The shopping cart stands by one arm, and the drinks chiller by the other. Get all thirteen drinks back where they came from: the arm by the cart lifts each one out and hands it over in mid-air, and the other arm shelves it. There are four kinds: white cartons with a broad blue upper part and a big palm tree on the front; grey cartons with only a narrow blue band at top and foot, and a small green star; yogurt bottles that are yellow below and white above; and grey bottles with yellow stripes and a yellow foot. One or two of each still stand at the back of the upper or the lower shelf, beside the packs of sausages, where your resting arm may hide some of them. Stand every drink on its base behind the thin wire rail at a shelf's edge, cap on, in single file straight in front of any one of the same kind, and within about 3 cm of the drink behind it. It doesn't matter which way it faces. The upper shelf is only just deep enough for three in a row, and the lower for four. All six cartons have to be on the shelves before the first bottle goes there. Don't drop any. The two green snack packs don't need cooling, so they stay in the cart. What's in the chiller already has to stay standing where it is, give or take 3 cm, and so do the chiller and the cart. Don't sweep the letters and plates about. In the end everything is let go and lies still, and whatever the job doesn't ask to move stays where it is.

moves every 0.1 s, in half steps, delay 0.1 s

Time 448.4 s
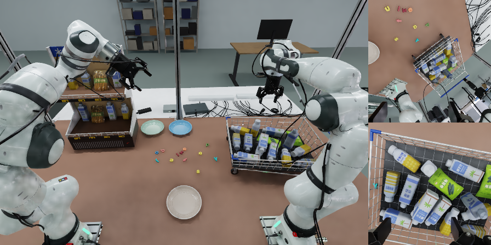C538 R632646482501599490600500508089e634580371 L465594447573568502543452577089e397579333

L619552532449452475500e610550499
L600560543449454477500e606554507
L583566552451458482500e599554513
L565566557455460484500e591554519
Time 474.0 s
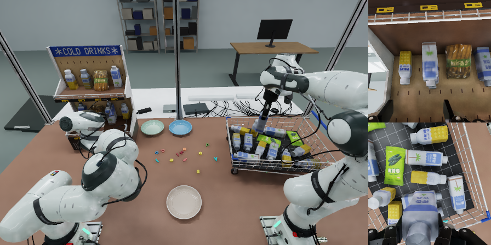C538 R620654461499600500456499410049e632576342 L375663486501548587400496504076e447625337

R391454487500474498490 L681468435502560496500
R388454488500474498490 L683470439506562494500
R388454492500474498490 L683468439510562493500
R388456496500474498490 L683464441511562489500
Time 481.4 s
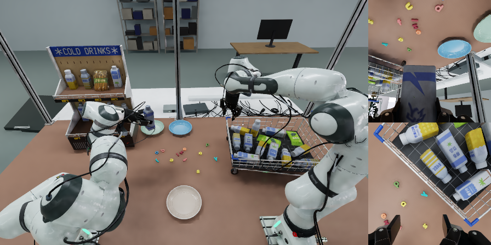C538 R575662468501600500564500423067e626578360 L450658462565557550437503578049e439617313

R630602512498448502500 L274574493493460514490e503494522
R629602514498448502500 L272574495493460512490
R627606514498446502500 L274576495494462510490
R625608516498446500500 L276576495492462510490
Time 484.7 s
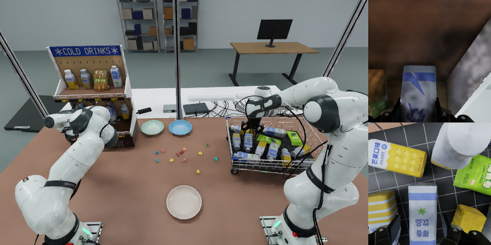C538 R616704475500600500595500470067e632580371 L311698526495554584400500494049e405627404

L516482503
L512486499
L510488497
L506492494
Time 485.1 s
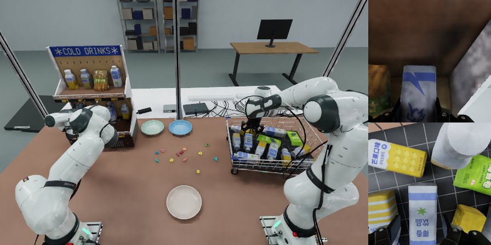C538 R616704475500600500595500470067e632580371 L312697528496553585400500495049e405627404

L504496492
L502500492
L502504490
L502506492
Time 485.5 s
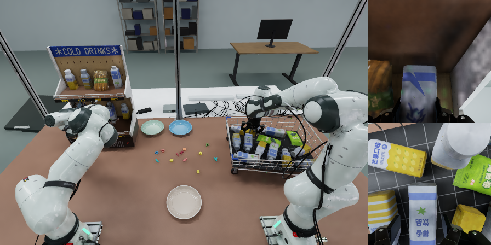C538 R616704475500600500595500470067e632580371 L313695528496552585400500495049e405625403

L500508492
L500506496
L500504498
hold
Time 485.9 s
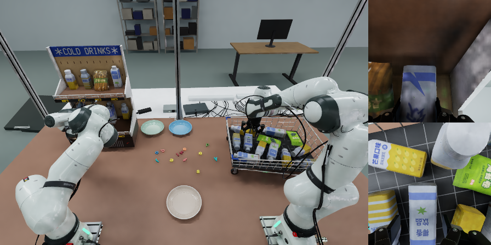C538 R616704475500600500595500470067e632580371 L313696527496553585400500495049e405625403

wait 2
R500512498 L502512500
R498522496 L502522500
R498530496 L502536498496500498490
R498536500 L500546498494500498490
R498530506 L494536498
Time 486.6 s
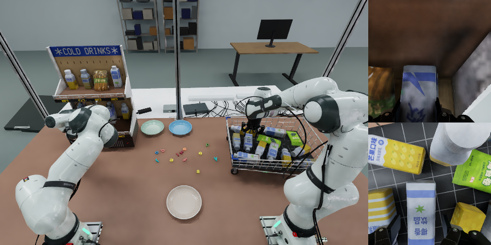C538 R616705473500600499595500470067e632580371 L314698526497554584400500496049e405625403

R498524510 L490526501
R497518514 L488522501
R497516516 L488522501
R497528514 L488522501
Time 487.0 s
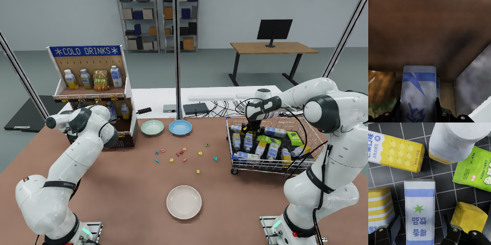C538 R617707473500600500595500470067e632580371 L315699526497554584400501496049e405625403

R498540510 L488522501
R498556508 L488522501498498500516
R500566504 L490522501498498500516
R502556504 L492520502498500500516
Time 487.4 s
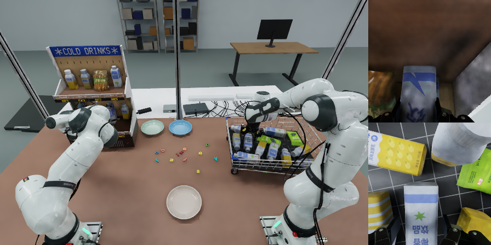C538 R616712474499600501595501470067e632582374 L314700526497554584400501496051e405626403

R502540504 L494518500498500500512
R504520504500502496460 L499492486
R504506504500502496460 L505468470
R504498504500502496460 L509436430
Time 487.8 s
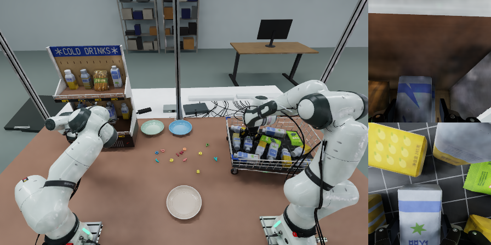C538 R616719474499600500596501471059e632583378 L312703525497556583400501495065e405626404

R504496504500504498460 L514414389
R504488504500504498460 L521396351
R502478504500504498460 L533390327
R502436504500504498460 L541396316500502492500
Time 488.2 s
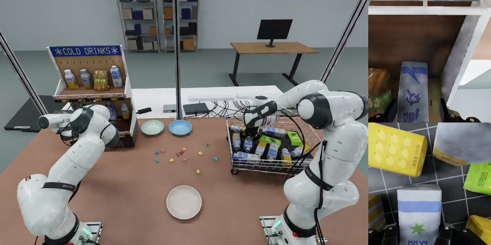C538 R616719474499600500596501471050e632583378 L310691514493555583400496494065e410621398

R502392504 L547408314501504488500
R488336501500508502490 L565424329501510486500
R476294495502512508490 L578436344499514486500
R445282485501520522490 L614452378495524488500e545440358
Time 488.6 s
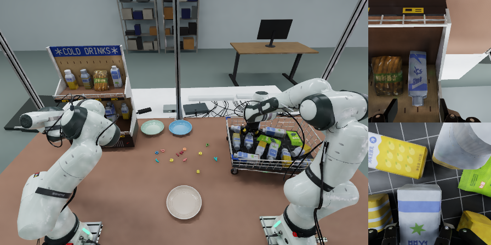C538 R616709475500600499595500470049e632582374 L313672492493555583400495495065e418607380

R417290478498528532490 L645460405493532490500
R395326473496532540490 L672466432490540492500
R383362472494534544490 L685468445490542494500
R379390474490536546490 L687466449490542494500
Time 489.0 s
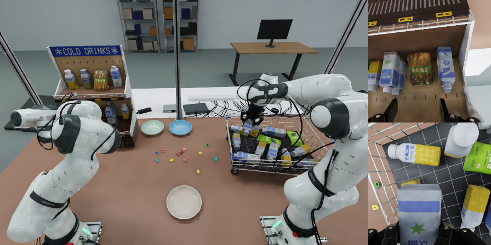C538 R605681474484599500590515458049e632578361 L333661481509556582401497513065e425601362

R379404476486538547490 L683466449492542494500
R381406478484536547490 L679466447492542494515
R381400478482536547490 L675468447494542494515
R381396478480534547490 L673468447494542494514
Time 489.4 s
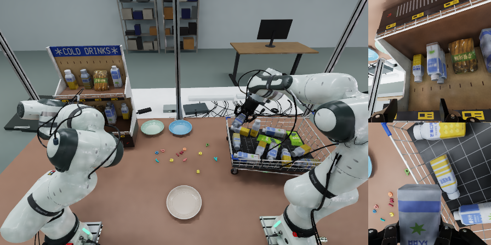C538 R588670471461592499575531442049e631577357 L362651478531556577408498538072e430601347

R379390476480534549490 L671468446494542494500
R379388474478532549490 L669466448494542494500
R379388474476532549490 L669462452492544494500
R381388472472530549490 L668458458492544494500
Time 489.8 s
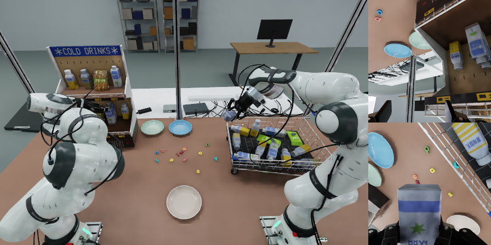C538 R570660469440580499555540427049e631577356 L390642473550555567420499560080e433603336

R381388472472528549490 L666454462490544494500
R381386472469526551490 L664454464490544494500
R381386472467524550490 L664452464490544496500
R381388470465520550490 L662452466490544496500
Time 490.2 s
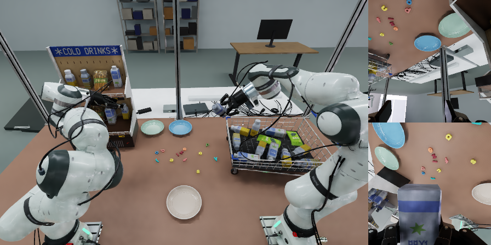C538 R553648467422563499534540415049e631577354 L418633469565554553437500578080e433604329

R383390468465518550490 L664454470490546496500
R385404470463516550490 L664452472490546494500
R385418472461516550490 L663448476490548492500
R385438474459514550490 L661440476493548488500
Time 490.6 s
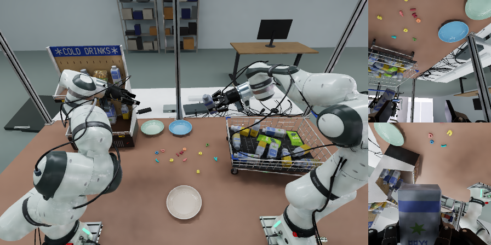C538 R536636464409542498516531406049e630577354 L446625464574557536457499590080e433603328

R385456480460512548490 L663432478495548484500
R385468486460508548490 L661428480495548480500
R384474490460506548490 L661422482497546478500
R390474497466504542490 L643432487497540476500
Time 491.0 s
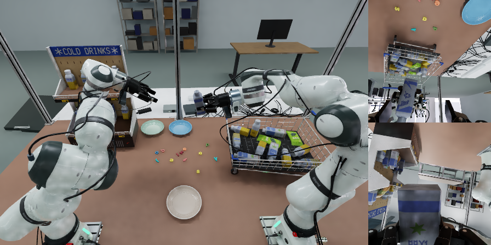C538 R519632459402520497505514401049e628577357 L473618460581556517480499598080e430600331

R396472499472502537490 L627440492497532476500
R414466504485500527490 L588458498497522480500
R429458508493500520490 L558472503497512482500
R451454514497502514490 L528476507497504486500
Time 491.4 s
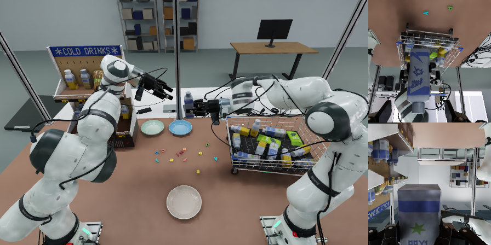C538 R506635457400506497503500400049e624579364 L493614458585553503497499600080e427597337

R467454516499502512490 L510478508497500486500
R479456513501502510490 L500474510497500486500
R483458511501502510490 L498474510497498486500
R485460511500502510490 L496474510497498486500
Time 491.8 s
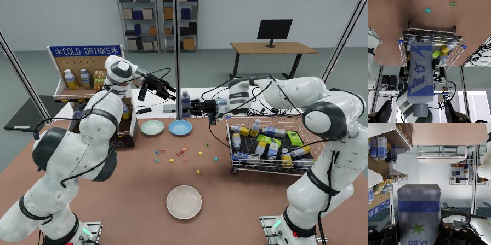C538 R502634457400504497503500400049e623580366 L496614457585552502499499600080e427597339

R485460511500502510490 L496474510497498486500
R486468507502500508490 L496480508497498488500
R490478503 L496486504496500492500
R494490502 L498494502
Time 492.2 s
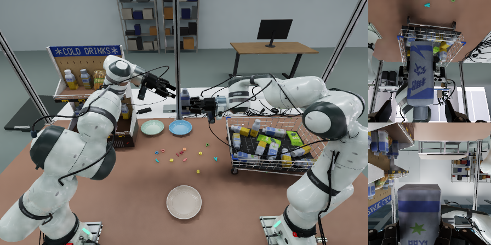C538 R501630459400501498502500400049e623580366 L495611459588548502498500600080e426596339

hold
L502504500
L502506500
L502506500
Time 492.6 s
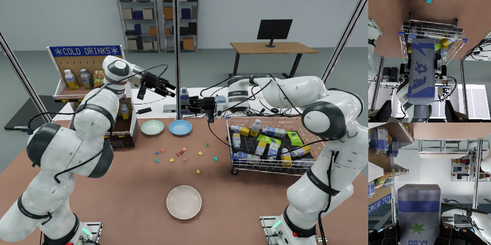C538 R500629459400500498502500400049e623580367 L495610459589546501499501600080e425595340

L500504500
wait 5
L510508500
L520514501504498504500
L550532502504498504500
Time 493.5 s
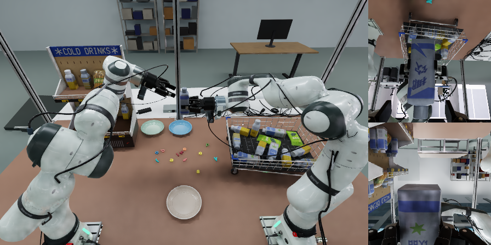C538 R500629459400500497503500400049e623580367 L496611459589546501499501600080e425595340

L578546502504498504500
L582546502
L574542504
L544524506
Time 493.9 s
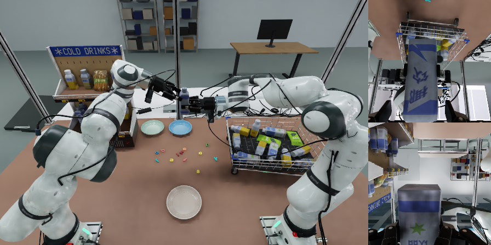C538 R500629459400500497503500400049e623580367 L505617458588548501498500600080e428598339

L520508509
L503498510
L500492510
L502494506498498500460
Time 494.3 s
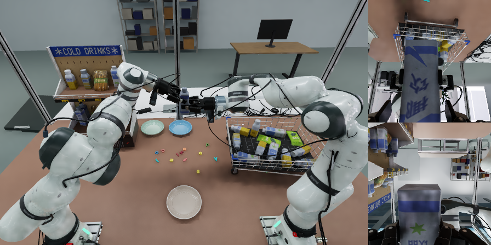C538 R500629459400500497503500400049e623580367 L509619459587548503498499600080e430600339

L504498498498500500460
L506502494498500500460
L504504494498500500460
L502504496500500500460
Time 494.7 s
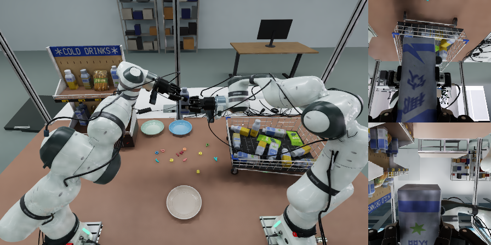C538 R501629459400500497503500400049e623580367 L509618459588548503497499600050e430600340

L502504496500500500460
R500500496500500500531 L502504496500500500460
R498500496500500500531 L502504496
R500500496500500500531 L500502496
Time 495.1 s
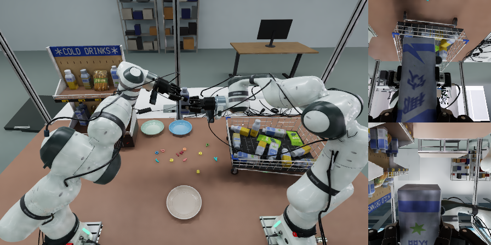C538 R501629459400499497503500400052e623580367 L509618459588548503497499600049e430600340

R500502498500500498525
R516508501498502498511 L474492499
R530512501 L450486500
R564516501 L400486497500498498490
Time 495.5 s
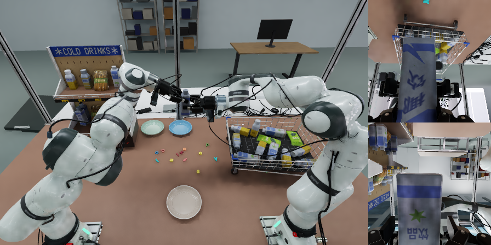C538 R501627459400499497503501400080e623580366 L509621459587550503497499600049e431601339

R596516499498500496500 L362490491
R622528494505500486500 L328508491500490502490
R637540489509500478500 L310528491498482508490
R641554481516498467500 L306550490496472510490
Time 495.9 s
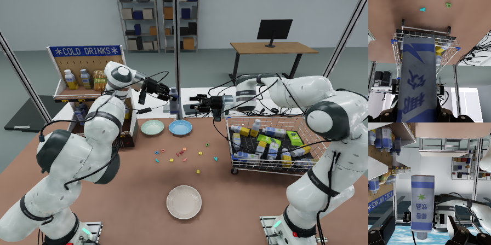C538 R513628461400500498502502400080e626579363 L491619462586550508491500600049e429599337

R640566473522496459500 L308566490493466514490
R638574471526494455500 L310578493493462516490
R636576471528492453500 L310586497495458518490
R636580473528492453478 L308588502497454520490
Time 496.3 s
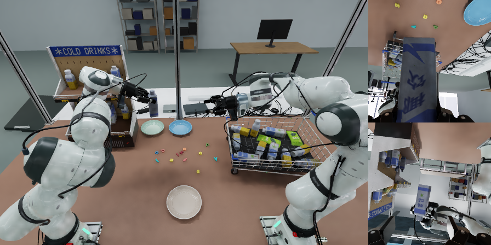C538 R534636460402519498504513401080e630577355 L462624463582552522472503596049e428598331

R635580475528490451478 L308592504497452520490
R635580477526488451478 L306592504497452520490
R637580479526488451494 L306594502495452518490
R637580481526486451500 L304592502495452516490
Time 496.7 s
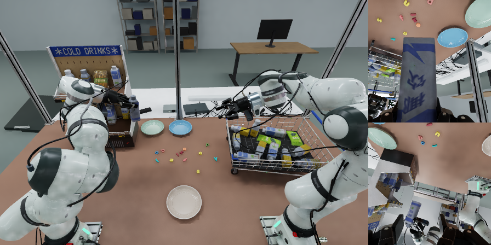C538 R553646458409541498514526404058e632576348 L434634466572556541449503586049e431602328

R639580483526484451500 L300594504495450516490
R639580483526482451500 L298594504495452516490
R639578485526482451500 L300592504495452514490
R641578487524480451500 L302590502497452512490
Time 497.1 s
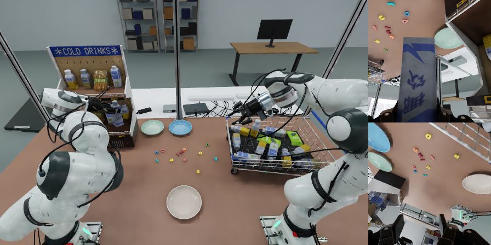C538 R573656456421561497529533410058e633576344 L405644468557558558428502569049e434605330

R641576485522480451500 L306586504500452510490
R641574487522478451500 L309586506502454508490
R643574487522476451500 L313588509502454506490
R643572487520476451500 L313590511504454504490
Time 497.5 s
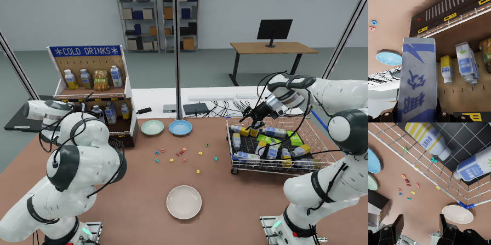C538 R593667454438578498546534418058e633576342 L375653470538558572412499547049e435606337

R643572485518474451500 L315590513504456502490
R643570485516474451500 L317590513506458500490
R643570485514472451500 L319590515506458496490
R643568485512470451500 L327588517508462494490
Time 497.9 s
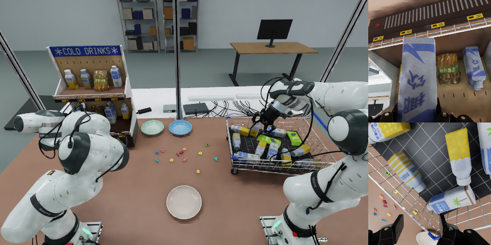C538 R614677453458591498563528428058e633576341 L345662472515554583402497520049e433606351

R643568487512470451500 L335584520508464494490
R641574487510468450500 L368568545508474494490
R639582489508468452500 L400552569506480494490
R617596490506472458500 L445532605504492496490
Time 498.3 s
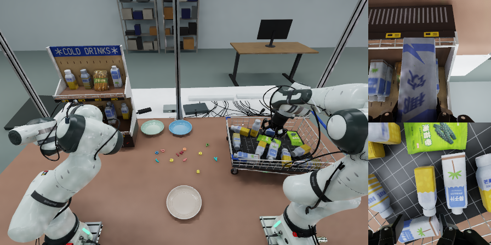C538 R634687451481598499578515439058e633576341 L319673473497550587400498497049e424603367

R596610495504476464500 L479518631
R562594499501482476500 L501510646
R538574504499486484500 L508504653500506500490
R522544509499490490500 L509504645
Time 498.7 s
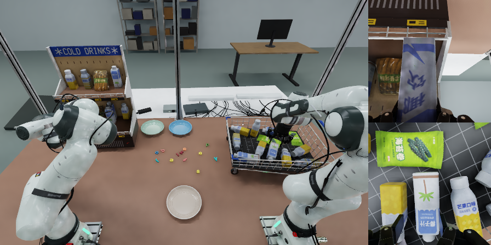C538 R647700449496600501584504446058e633576344 L312677489494549587400499493049e414603380

R517522513498492492500 L509504639
R515512513498492494500 L506524614
R515508513500494494500 L507546594
R515508513500494494500 L507550562
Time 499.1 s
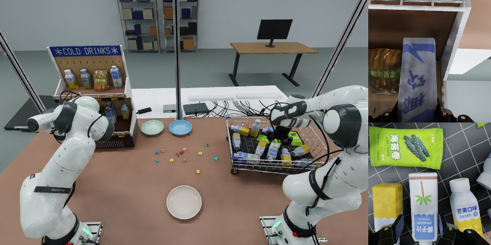C538 R648703448497600500585503447058e633576346 L312679506496548588400501495049e408606388

R515508513500494494500 L508544542
R511508511498494494500 L511524529
R507508510 L515504523
R504506508 L517492521
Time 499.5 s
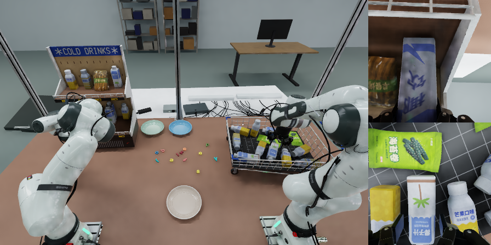C538 R649703449500600501586501449058e633576347 L310687510495549587400500494049e407611394

R502504506 L519486521
L519486521
L519486521
L517488517
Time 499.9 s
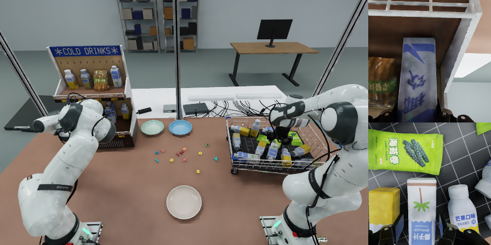C538 R650704450500600500587500450058e634576349 L311687511495549587400500494049e407612394

R498496498 L511494511
R498498498 L508498502
R498498498 L504502498
R498498498 L504502496
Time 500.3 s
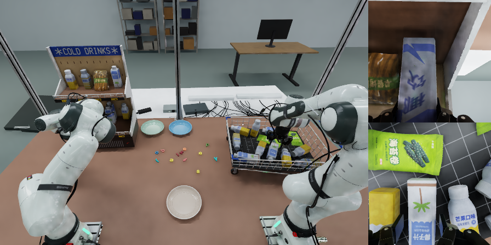C538 R650704450500600500587500450058e634576349 L312685514495548587400499495049e407612394

R498498498 L502500496
R498498498 L502500496
R498498498 L502500496
R500498496 L504500496
R500498496 L504500496
R500498496 L502498496
R500498496 L502498496
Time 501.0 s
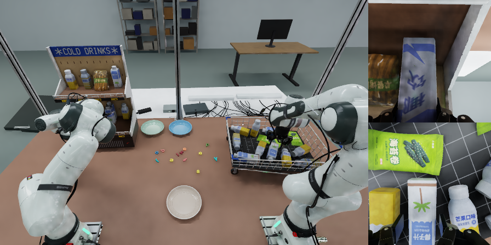C538 R650704450500600500587500450058e634576349 L312686514495549587400499495049e407612394

R500498496 L502496496
R500498496 L502498498
R500498496
R500498496
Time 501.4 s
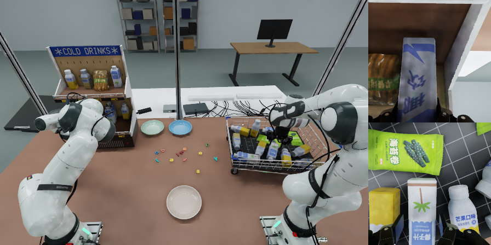C538 R650704450500600500587500450058e634576349 L313685514496549587400499495049e407612394

R500498496
R500498496 L500502496
R500498496 L500502496
hold
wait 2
